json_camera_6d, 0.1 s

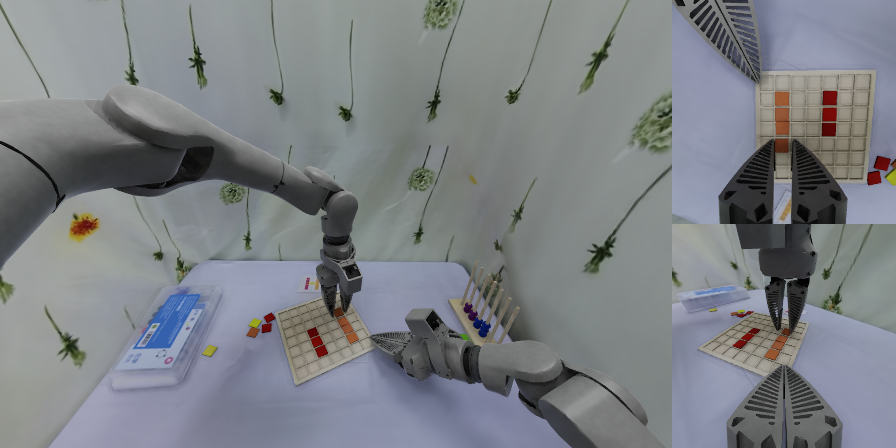R 99 295 625, -59 21 78, 69 -37 62, 0. L 6 242 701, 1 86 50, -91 22 -35, 30. Base. Camera 590, -1 -87 -50
{"right": {"position": [0.099, 0.295, 0.625], "rotation": [-0.421, -0.904, -0.079, 0.686, -0.374, 0.624], "gripper": 0.000}, "left": {"position": [0.006, 0.242, 0.701], "rotation": [0.414, 0.454, -0.789, -0.910, 0.215, -0.354], "gripper": 0.030}, "base": [0.000, 0.000, 0.000]}

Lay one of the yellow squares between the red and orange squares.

{"right": {"position": [0.100, 0.297, 0.625], "rotation": [-0.422, -0.904, -0.070, 0.688, -0.369, 0.625], "gripper": 0.000}, "left": {"position": [-0.018, 0.241, 0.689], "rotation": [0.475, 0.438, -0.764, -0.880, 0.239, -0.410], "gripper": 0.031}, "base": [0.000, 0.000, 0.000]}
